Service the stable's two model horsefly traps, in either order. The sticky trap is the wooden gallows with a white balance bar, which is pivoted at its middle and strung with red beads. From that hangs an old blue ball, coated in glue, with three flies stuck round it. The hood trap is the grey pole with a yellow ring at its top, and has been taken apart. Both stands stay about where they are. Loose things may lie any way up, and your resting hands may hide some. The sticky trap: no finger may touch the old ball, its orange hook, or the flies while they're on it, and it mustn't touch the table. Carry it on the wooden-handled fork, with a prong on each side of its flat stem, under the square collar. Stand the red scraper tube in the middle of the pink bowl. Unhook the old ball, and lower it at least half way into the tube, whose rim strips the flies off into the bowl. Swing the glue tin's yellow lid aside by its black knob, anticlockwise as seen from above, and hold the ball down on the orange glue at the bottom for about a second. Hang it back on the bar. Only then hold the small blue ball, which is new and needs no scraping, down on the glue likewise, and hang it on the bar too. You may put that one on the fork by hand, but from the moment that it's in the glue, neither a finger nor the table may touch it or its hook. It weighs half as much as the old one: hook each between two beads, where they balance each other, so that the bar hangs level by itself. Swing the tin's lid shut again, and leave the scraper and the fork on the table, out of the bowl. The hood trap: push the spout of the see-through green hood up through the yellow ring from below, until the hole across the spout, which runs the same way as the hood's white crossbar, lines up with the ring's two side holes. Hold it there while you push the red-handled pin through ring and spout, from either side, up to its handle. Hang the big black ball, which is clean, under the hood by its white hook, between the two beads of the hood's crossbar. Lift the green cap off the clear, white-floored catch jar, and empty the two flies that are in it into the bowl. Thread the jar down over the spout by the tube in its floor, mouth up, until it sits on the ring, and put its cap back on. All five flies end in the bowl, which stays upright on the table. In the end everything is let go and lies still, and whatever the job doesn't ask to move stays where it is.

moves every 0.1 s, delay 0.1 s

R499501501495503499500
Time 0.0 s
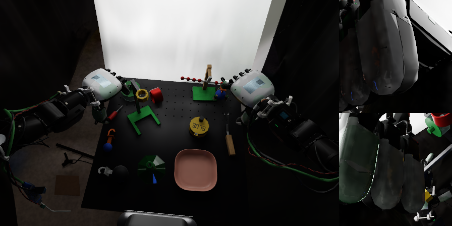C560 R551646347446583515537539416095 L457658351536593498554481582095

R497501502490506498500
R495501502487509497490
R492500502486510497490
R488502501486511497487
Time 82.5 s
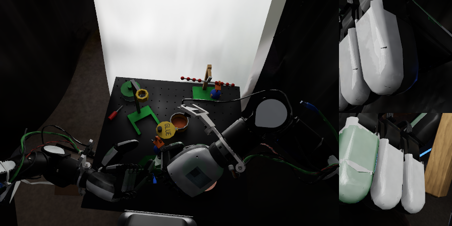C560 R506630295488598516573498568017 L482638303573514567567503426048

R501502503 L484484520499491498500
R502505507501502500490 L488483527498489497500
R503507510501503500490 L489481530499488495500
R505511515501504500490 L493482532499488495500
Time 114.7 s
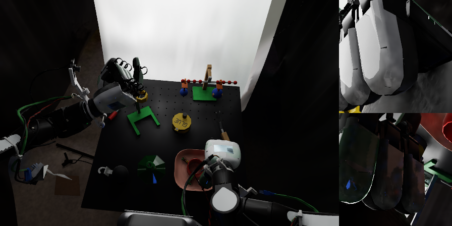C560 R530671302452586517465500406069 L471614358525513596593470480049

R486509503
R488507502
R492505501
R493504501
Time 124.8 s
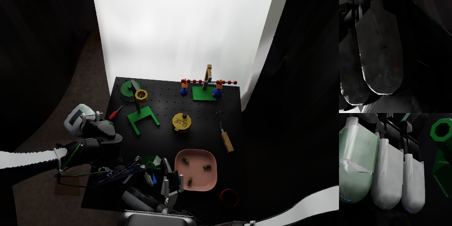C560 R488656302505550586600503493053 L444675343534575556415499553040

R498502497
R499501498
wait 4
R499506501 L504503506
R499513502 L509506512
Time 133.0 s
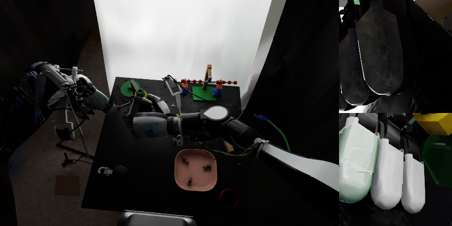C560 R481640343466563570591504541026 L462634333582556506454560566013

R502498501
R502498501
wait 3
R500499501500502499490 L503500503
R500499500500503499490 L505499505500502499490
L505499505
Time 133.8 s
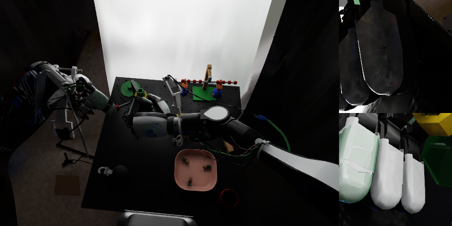C560 R481640344468563571592503539026 L461634333582557506454560566013

L507500504
L508500503
L508500503
L508500503
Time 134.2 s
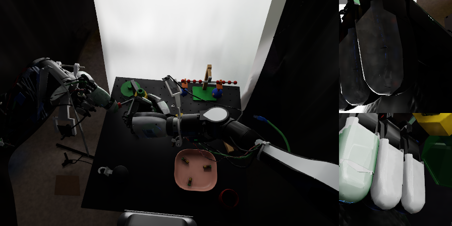C560 R481640343469563571592503538026 L463634335583556506455560566013

L509501503
L509501503
L509500503
L506500502
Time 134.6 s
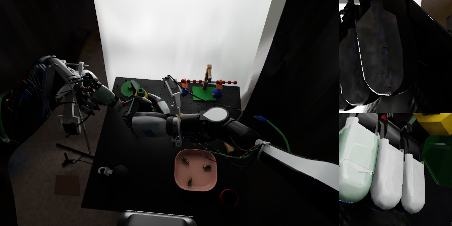C560 R481640344469563571592503538026 L466634336583556506455560566013

L503501500
L502501500
hold
L505500501
L509501502500499500490
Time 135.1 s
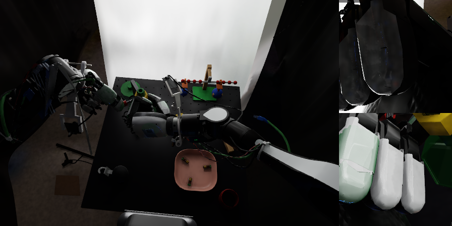C560 R481640344469563571592503538026 L466634336583556506455560566013

L511501503
L511501503
L507500502
L506500502
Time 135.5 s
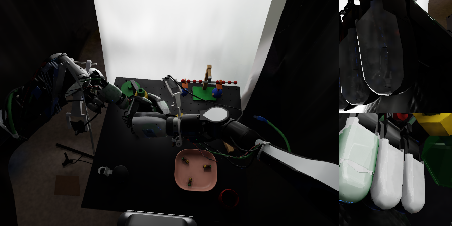C560 R481640344469563571592503538026 L469633338583555507455560566013

L507500503
L507501503
L507501503
L507501503
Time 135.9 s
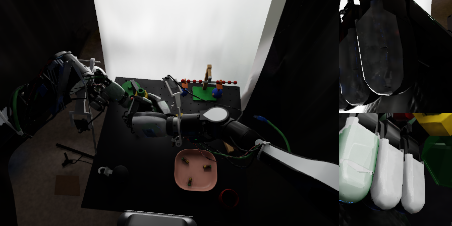C560 R482640344469563571593502538026 L471633339583556507454560566013

L507501502
R498499498 L506501501
R498499498 L504501500
R498499498 L503501500
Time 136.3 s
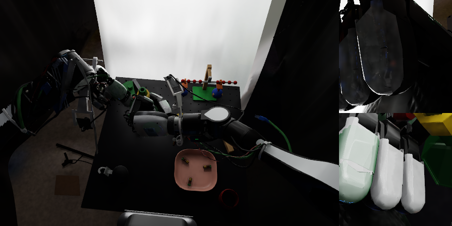C560 R483640345471563572593502537026 L472633340583556507454560566013

R498499498 L502501500
R498499499 L502501500
R498499499 L502501500
R498500499
R498499499
R498499498
R498499498
R498499499
R498500499
R498499499
R497500498
R496500497 L502500500
R495500497 L502500500
R494500496 L502500501
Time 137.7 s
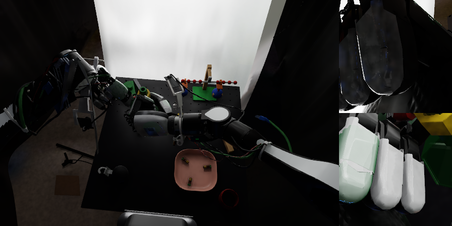C560 R483640345471563572593502536026 L473634340583556507454560566013

R494499496 L502500500
R494500495 L502500500
R494500495 L502500500
R494499495 L502500500
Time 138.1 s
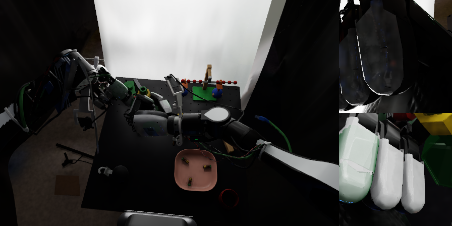C560 R483640345472563572594502535026 L473634340582556507454560566013

R494499495 L502500499
R494500495
R494500495
R494499496
R495500496
R495500496
R495500496
R495500496
R496500497
R496500497
R496500497
R496500497
R496500497
R496500497
R496500497
R496500497
R496500497
R496500497
R498500498 L499500499
R499500498 L497500498
R500500499 L495500497
R502500501 L495500497
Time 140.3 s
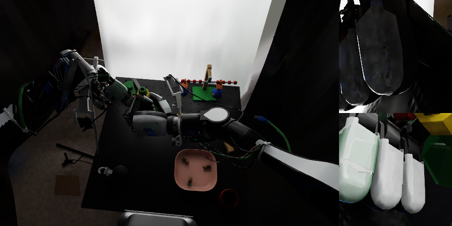C560 R482640344471563572593502536026 L473633340583556507454560566013

R504501502 L494500497
R504502503 L493500496
R505502503 L492501495
R506502504 L492502495
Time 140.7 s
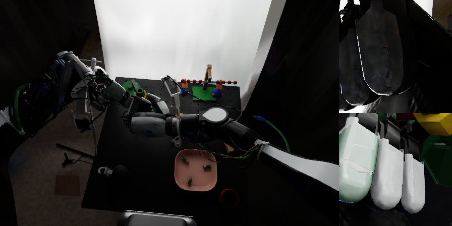C560 R481639343469562572592502538026 L471633339583556507455560566013

R508502505 L494502496
R509502506 L495502497
R510502506 L496502497
R509502506 L496502498
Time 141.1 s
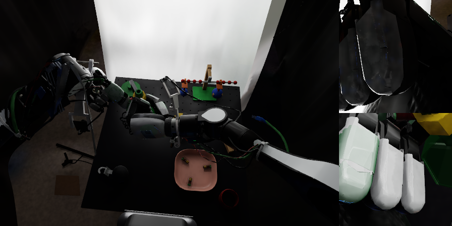C560 R480639343468562571592502539026 L471633338583555507455560566013

R509502506 L496502498
R508502506 L496501498
R507501506 L497501499
R506501505 L497501499
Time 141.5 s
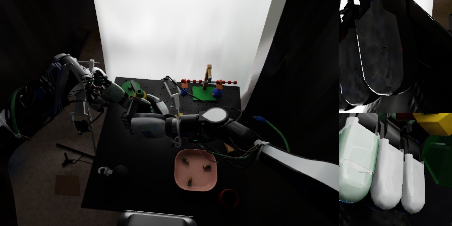C560 R481640343468563571592503539026 L471633338583555507455559567013

R506501505 L498501499
R505501505 L498501499
R504501504 L498500499
R503501503
R502501503
R502501503
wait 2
L502500501
L505500502
L506500503
L507500504
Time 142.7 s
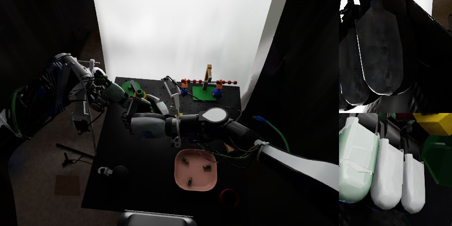C560 R481640343468563571592503539026 L471633338583555507455560566013

L506500503
L505500502
L504500501
L503500501
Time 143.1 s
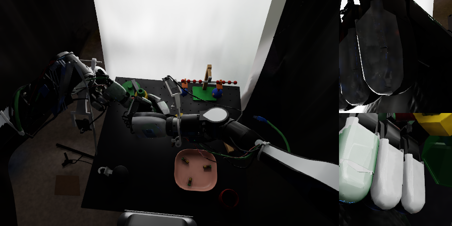C560 R481640343469563571593503538026 L472633339583556507455560566013

L503500501
L503500501
L503500501
L502500501
hold
R498500499 L502500501
R497500498 L503500501
R496500497 L504500502
R495500497 L505500502
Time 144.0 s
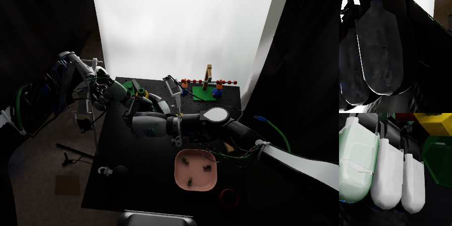C560 R482640344470563572593502537026 L473633339583555507455560566013

R495500497 L504500501
R495500496 L504500501
R495500496 L503500500
R495500496 L503500500
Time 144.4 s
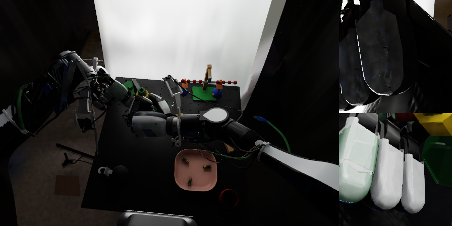C560 R482640344471563572593502536026 L473633340583556507454560566013

R495500496 L503500500
R495500496 L503500501
R495500496 L503500500
R495500496 L503500500
R495500496 L503500500
R496500496 L502500500
R496500496 L503500500
R496500497 L503500500
R496500497 L502500500
R497500497 L502500500
R497500497 L502500500
R497500497 L503500500
R497500497 L502500500
R497500498 L502500500
R497500498 L502500501
R497500498 L502500501
R498500498 L503500500
R498500498 L503500500
R498500498 L503500500
R498500498 L503500500
R498500499 L503500500
L503500500
L503500500
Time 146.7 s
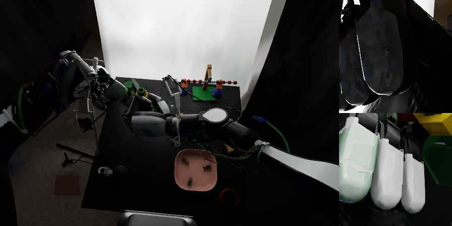C560 R482640344471563572593502536026 L473633340583556507454560566013

L503500500
R502500500 L500500499
R504500502 L498500498
R504500502500499500520 L497500499500500500518
R504500502500500500520 L498500499500500500518
R505500502500501500516 L499500500500500500513
R510500509501504499510 L500498501501499499509
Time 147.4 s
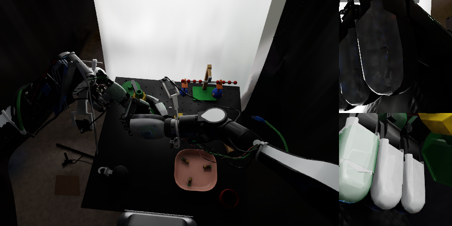C560 R478639340464563569590504543032 L471635338582557506453560565019

R517501515501506498507 L503495502502500498507
R520502518501507498506 L503494503502500499506
R518502516501507498505 L503495502501500499505
R514501512501505498505 L502497502
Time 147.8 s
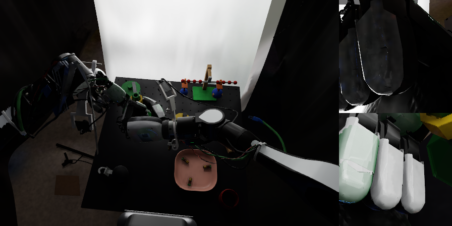C560 R477639340464563569590504543035 L471635339582557506453560565022

R514500503500504498505 L498491501
R515499497500504499505 L495487500
R511499494500502499505 L494489501
R508499491 L493492500
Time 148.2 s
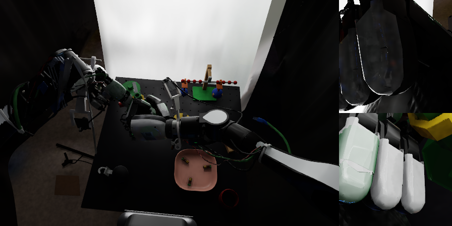C560 R481638341468563571592503539035 L472631339583556506455560566022

R506499491 L491493500
R506499492 L491493500
R506499493 L492494501
R506499492 L492494501
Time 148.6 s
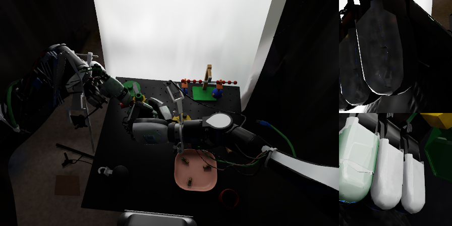C560 R483638338469563571592503538036 L471628338583555506455560566022

R505499492 L492494500
R504500493 L492495500
R502501495 L493498501
R501501498 L495500501
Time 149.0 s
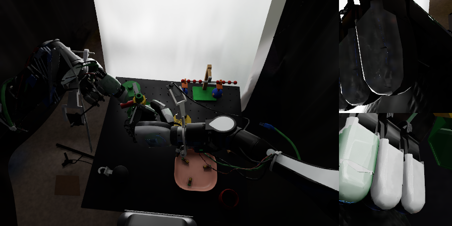C560 R484637336469563571592503538036 L470626338583555506455560566022

R500501498 L496501501
R500501498 L496501500
R500501498 L496501500
L496501500
L497501500
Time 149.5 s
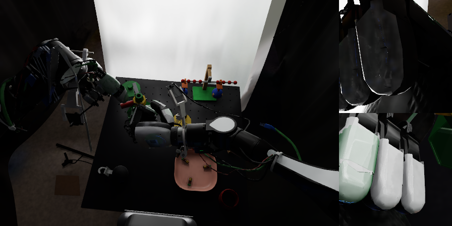C560 R484637335469563571592503538036 L469626338583556506455560566022

L498501500
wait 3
R504504490500501500500
R508507480499502500500
R511519475497505499494
R513527476496508499494
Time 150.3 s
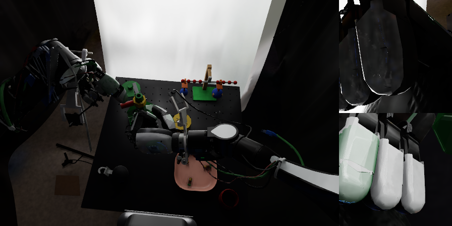C560 R485639331470563572593503536036 L469626338583556506455560566022

R512529479494508498500
R508534486493507496487
R505537493493508496488
R502538495492508496492
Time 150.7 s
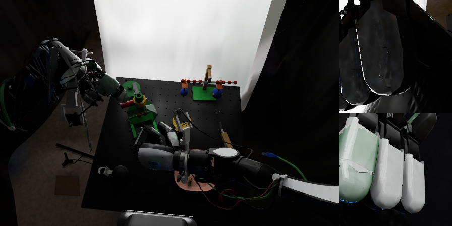C560 R490649325479568570597503525029 L469626338583556506455560566022

R499540499492506496486
R497538504492505497488
R498539508492506496492
R497527506495504497500
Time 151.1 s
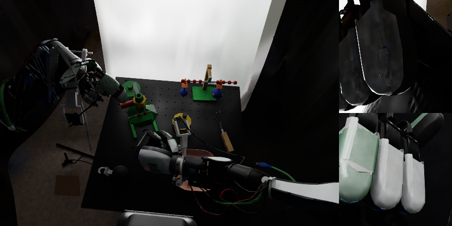C560 R492663326490576564599501515014 L469626338583556506455560566022

R497526508495504499488
R499529513494506501489
R500534517494508501500
R498524511496505500500
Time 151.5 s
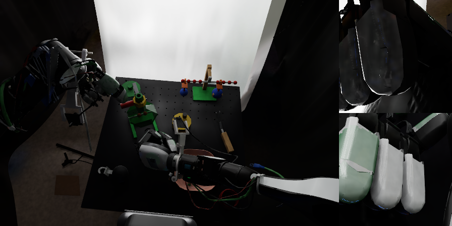C560 R493674331497581559600500506000 L469626338583556506455560566022

R494512509
R492503512
R493499512
R496499512
